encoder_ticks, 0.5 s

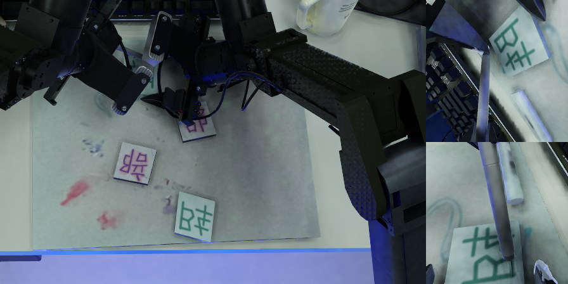R joints 23 131 87 -10 -41 -44, 438 2 21, 12 77 -62, 99 -17 -1, 75. L joints -27 110 77 -15 2 105, 451 68 89, 54 -34 -77, -55 55 -63, 8. Camera -2 -1 874, 37 -9 -93, -1 -100 9
2306,3536,3037,1932,1576,1552,75,1744,3295,2927,1876,2075,3244,8

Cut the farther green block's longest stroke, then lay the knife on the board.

2306,3540,3033,1938,1581,1556,75,1747,3301,2921,1888,2076,3247,0
